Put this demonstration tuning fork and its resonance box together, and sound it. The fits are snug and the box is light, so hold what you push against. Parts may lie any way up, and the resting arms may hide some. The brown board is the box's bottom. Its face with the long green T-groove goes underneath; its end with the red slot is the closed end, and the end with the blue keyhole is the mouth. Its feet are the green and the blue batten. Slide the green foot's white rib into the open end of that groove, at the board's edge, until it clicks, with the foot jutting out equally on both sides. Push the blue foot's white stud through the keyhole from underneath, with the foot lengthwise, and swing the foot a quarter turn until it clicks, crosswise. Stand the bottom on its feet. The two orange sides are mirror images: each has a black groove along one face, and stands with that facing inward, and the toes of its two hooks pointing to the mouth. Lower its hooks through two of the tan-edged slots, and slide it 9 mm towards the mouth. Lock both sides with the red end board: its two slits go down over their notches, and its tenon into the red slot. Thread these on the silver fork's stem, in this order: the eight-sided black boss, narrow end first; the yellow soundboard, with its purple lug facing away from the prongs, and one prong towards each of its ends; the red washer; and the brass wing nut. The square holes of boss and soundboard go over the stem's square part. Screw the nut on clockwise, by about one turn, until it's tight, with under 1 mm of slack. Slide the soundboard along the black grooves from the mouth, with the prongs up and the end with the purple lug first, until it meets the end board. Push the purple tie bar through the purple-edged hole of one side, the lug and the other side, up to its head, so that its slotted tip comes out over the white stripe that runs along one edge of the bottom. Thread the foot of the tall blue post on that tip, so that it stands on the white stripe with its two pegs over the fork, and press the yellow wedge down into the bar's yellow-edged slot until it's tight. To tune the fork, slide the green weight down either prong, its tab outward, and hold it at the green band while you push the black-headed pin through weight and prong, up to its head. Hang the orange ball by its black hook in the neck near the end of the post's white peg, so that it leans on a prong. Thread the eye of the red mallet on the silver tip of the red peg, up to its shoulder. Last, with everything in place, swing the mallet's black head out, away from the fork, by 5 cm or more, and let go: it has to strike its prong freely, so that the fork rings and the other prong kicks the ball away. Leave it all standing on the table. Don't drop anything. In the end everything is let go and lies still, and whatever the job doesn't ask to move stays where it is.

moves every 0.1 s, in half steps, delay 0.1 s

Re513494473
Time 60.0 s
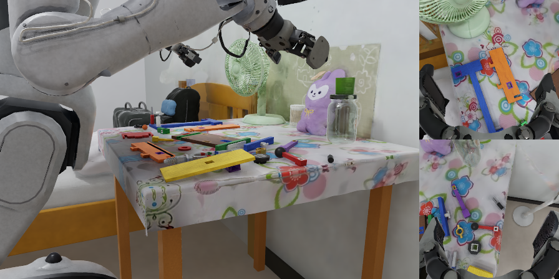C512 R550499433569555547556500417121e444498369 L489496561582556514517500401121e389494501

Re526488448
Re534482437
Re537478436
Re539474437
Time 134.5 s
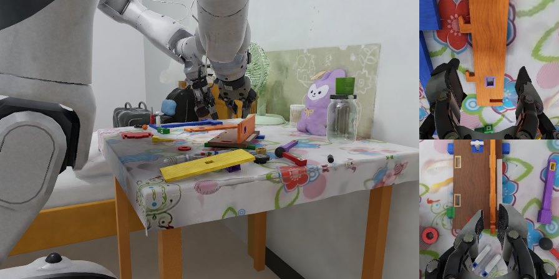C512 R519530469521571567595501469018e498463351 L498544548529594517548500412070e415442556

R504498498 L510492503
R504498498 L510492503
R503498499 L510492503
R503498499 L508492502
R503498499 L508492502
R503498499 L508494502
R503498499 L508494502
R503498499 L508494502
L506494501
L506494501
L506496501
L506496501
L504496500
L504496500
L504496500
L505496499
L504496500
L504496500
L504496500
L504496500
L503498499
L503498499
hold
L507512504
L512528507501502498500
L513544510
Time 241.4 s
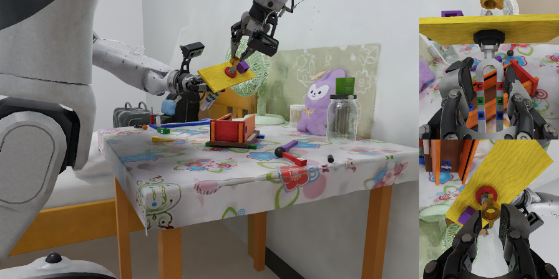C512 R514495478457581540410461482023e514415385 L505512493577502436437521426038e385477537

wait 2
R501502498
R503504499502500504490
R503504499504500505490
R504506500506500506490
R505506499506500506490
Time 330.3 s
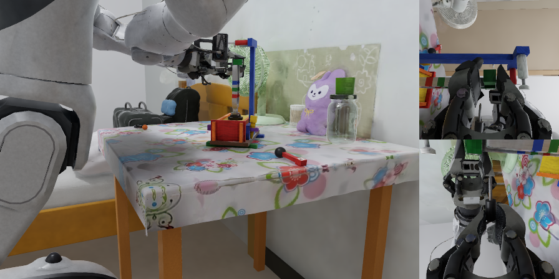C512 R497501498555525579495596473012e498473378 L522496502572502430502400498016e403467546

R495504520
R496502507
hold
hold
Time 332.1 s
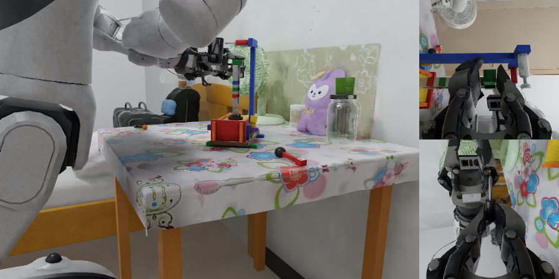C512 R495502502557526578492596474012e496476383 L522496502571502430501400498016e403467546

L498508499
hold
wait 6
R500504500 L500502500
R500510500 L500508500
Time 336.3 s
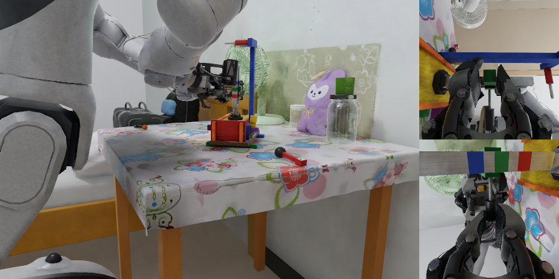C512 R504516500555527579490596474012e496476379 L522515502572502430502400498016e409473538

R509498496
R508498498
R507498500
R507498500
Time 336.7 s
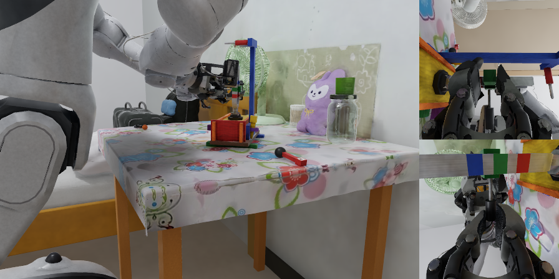C512 R504516500554527579490596474012e496476379 L522515502572502430502400498016e409473538

R507498500
R507498500
R507498500
R505498499
R505498499
R505498499
R505498499
R505498499
R505498499
hold
R494500503
R494500503
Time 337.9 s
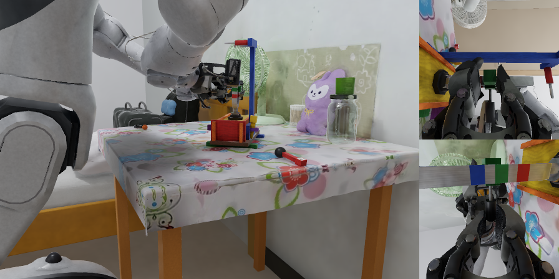C512 R506516500556527579490596474012e496476379 L521515502571502430502400498016e409473538

R494500503
R494500503500502500490
R496500502
R499500502
R502500501
R503500499
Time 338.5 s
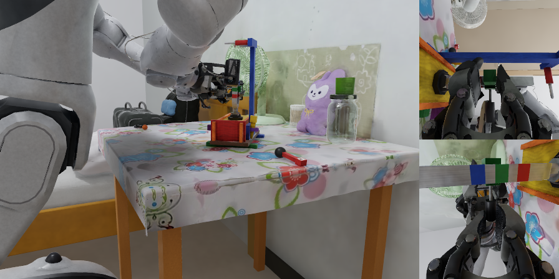C512 R506516500557527578490596474012e496476379 L522515502572502430502400498016e409473538

R504500498
R504500498
hold
hold
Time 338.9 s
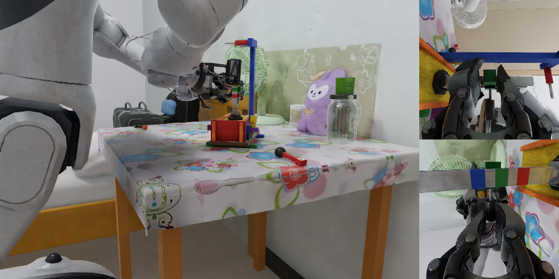C512 R507516500556527578490596474012e496476379 L521515502572502430502400498016e409473538

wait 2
R503500499
R505500499
R509500496
R512500495
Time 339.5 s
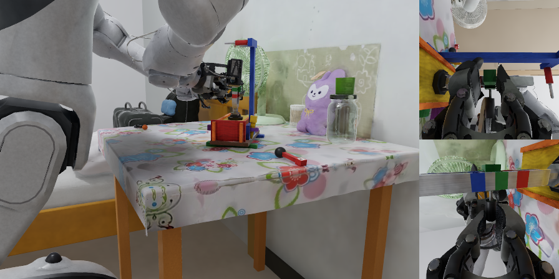C512 R508516499556527578490596474012e496476378 L521515502572502430502400498016e409473538

R515500495
R515500495
R514500496
R514500496
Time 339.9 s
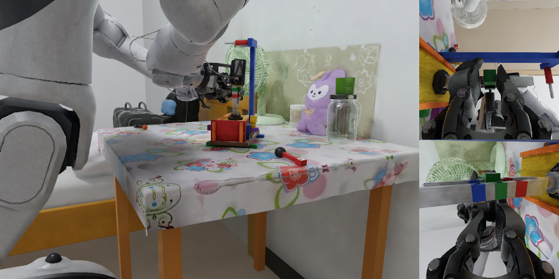C512 R510516499556527578490596474012e497475377 L521515502571502430502400498016e409473538

R511500497
R508500498
R505500499
R505500499
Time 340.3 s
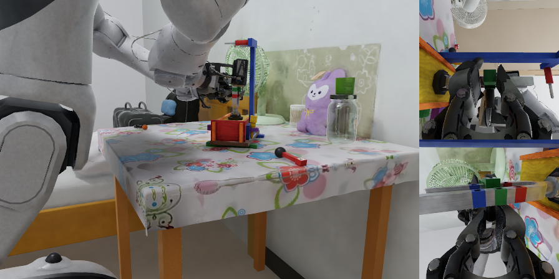C512 R511516498556527579490596474012e497474377 L522515502572502430502400498016e409473538

R505500499
R504500498
R504500498
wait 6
R503500499501502498514 L500500500501500498514
R503500499501502498511 L501500498501500498511
R498502499500500500508 L500502500500498500507
R491504499 L501500503
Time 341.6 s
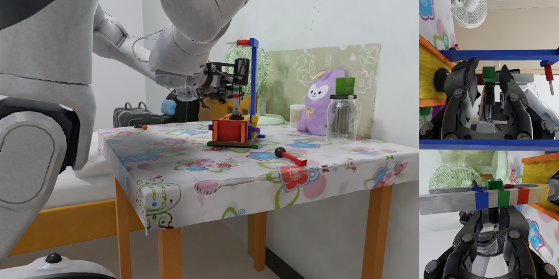C512 R512515498557526578491596475021e497474376 L521515502572502430501400498026e409473538

R478498483 L482498520
R466492467 L467498537
R466496471 L459502543494486503500
R470502485 L459504539488476505500
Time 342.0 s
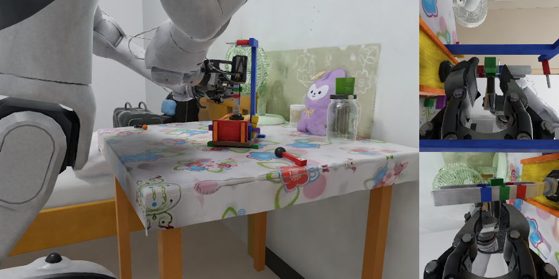C512 R510513494558525577491596475022e497474373 L517515506573502432502400499026e404473540

R478504494 L444516532480462514500
R481506501 L438520536473446519500
R485506503 L418528534469436530500e367486499
R485504503 L407532536464432539500e371474495
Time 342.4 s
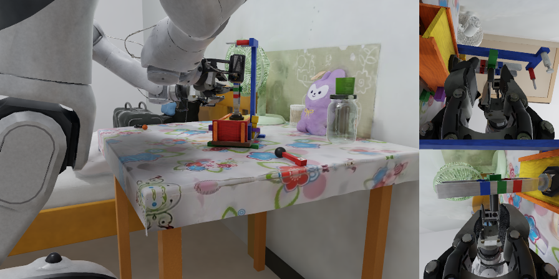C512 R509513492558526577491596475022e497474371 L507519515591503459511402516026e385471543

R484504504 L401530540465434544500
R484504504 L401532540467438553500
R485504503 L400530541472444560500
R485504503 L400530541475450567500
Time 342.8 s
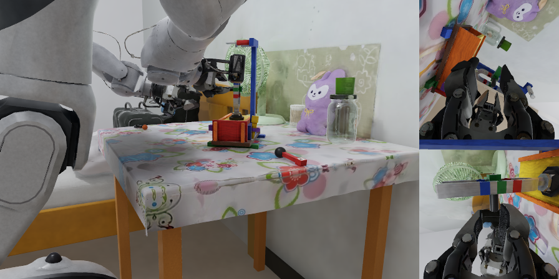C512 R509513492558526577491596475022e497474371 L487527524594534502529417548026e365462544

R484504504 L399528543481460572500
R484504504 L399524543484470576500
R484504504 L399522550491480580500
R484504504 L403520555496490583500e516490512
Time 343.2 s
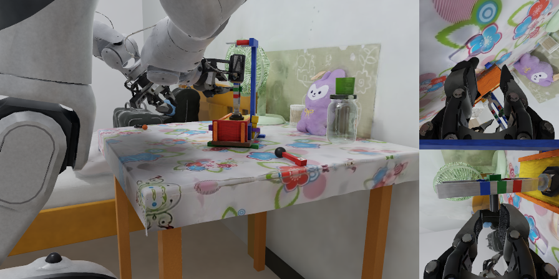C512 R509513492558526577491596475022e497474371 L463535533557581516552450569026e362450550

R484504504 L409520558502502580500e524520502
R486504504 L413522558504508576500
R492502502 L428520549506512561500
R496502502 L447516536507516548500
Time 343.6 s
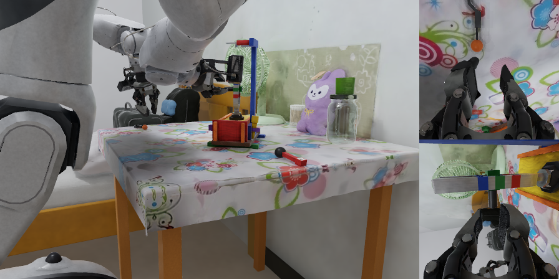C512 R508514492557526578491596475022e497474372 L442541544502599517574487566026e367452551

R496500502 L465510521504512530500
L487506511502506513500e522492510
L494500506501504505500e515488511
L499498506
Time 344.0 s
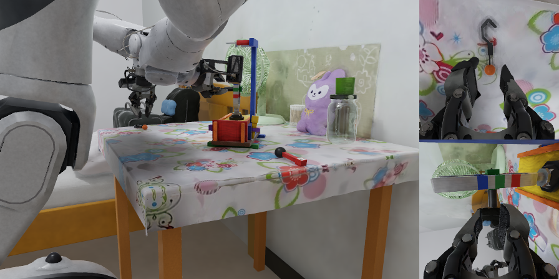C512 R507514492557526578491596475022e497474372 L435543547485597520580500560026e372454552

L501498503
hold
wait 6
L497514505
L493530508
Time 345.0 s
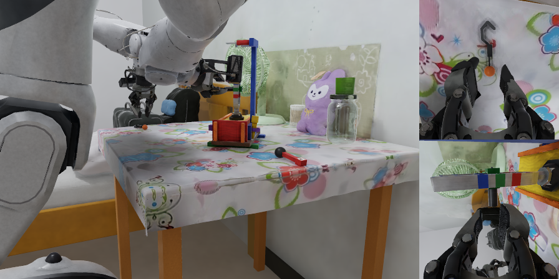C512 R507514492557526578491596475022e497474372 L435543548484597520580500560026e373454552

L489548507502500501500
L485556505
L487540502e511504502
L492522502e512494507
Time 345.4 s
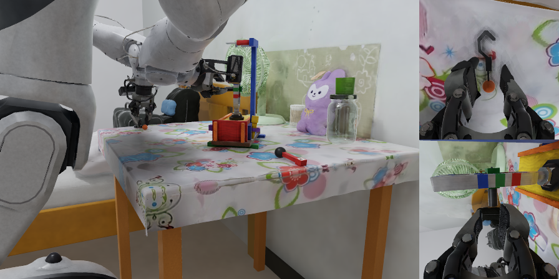C512 R507514492557526578491596475022e497474372 L433552549484597521580500560026e373457551

L499506506502500501474
L500502504502500501474
L501500503500500500486
L500502500500500500492
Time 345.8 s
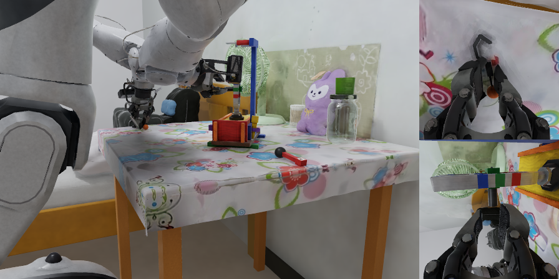C512 R507514492557526578491596475022e497474372 L433554550484596521580500560009e374456552

L500502500500500500492
L500502500500500500492
R505500487 L500488500
R511500476501498498500 L500474500
R524502458 L510450503505506496492
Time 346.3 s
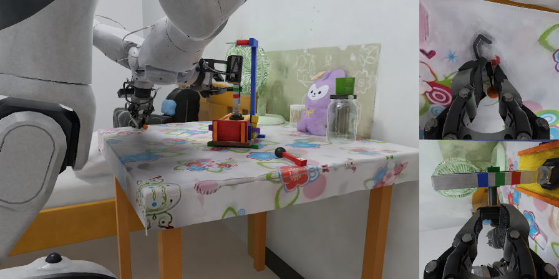C512 R507514492556526579490596475022e497474371 L432553549483596521580501560009e374456552

R531500446498502499500 L518436506511510493492
R525500461 L535434507523524483492
R515498478 L549438507532536477492
R507498492 L560432500542548471492e496482507
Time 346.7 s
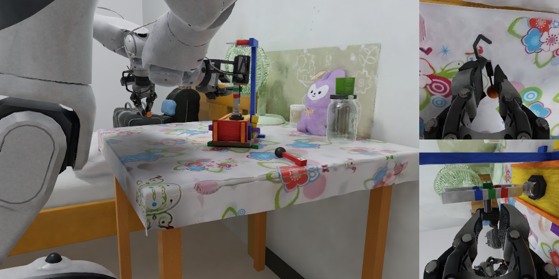C512 R511514484556526578491596474022e498471363 L438540552495594535586486549009e372450554

R506498497 L571426497551554467492
R505498499 L576426488551556467492
R505498499 L574430485548554470492
R505498499 L572438475547552471492
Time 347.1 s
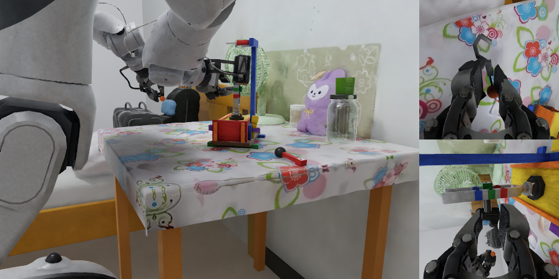C512 R511514483556527578490596474022e498470363 L452526553530574560590457509009e371448554

R503498499 L577440471548552470492
R503500499 L584444459550554469492
L590444457551554467492
L598446443551554467492e519534490
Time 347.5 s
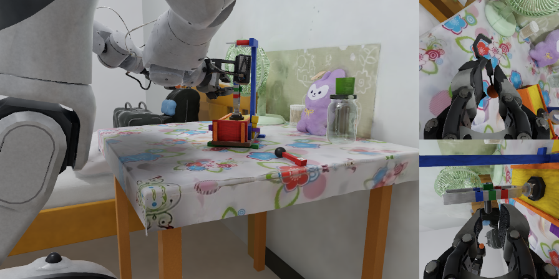C512 R511514483556526578491596474022e498470363 L472510546573534559566444450009e372451553

L604444436554554467492e529538489
L606450429551554467492
L607454428551552467492
L607454423550548469492
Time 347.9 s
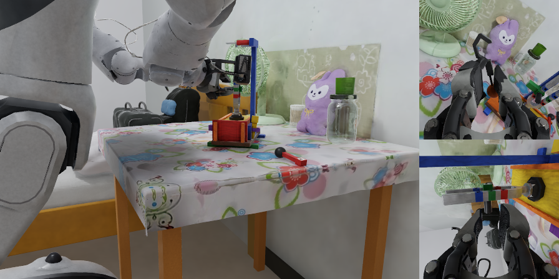C512 R511514483556526578491596474022e498470363 L494499531596495529525459412009e380458552

L609456420549548468492
L600460426545544470492e575530483
L591466435540538475492e574526480
L566476446527526481492
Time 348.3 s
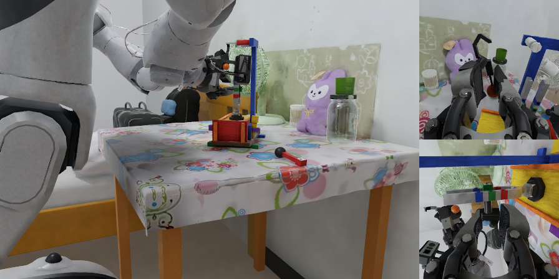C512 R511514483556526578491596474022e498470363 L512491516596472493489487401009e393463550

L548484454520518486492
L520500458510510494492
L503506467504504498492
L494506478
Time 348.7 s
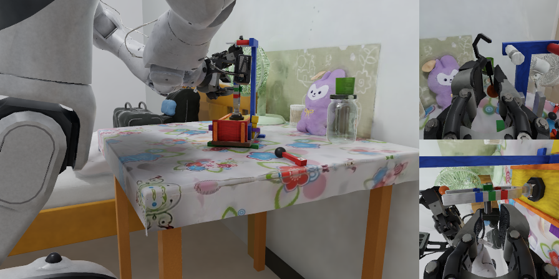C512 R511514483556526578491596474022e498470363 L522488505590465475474504403009e404466547

L494504490
hold
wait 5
L501500498508498498492
L499500497515496497492
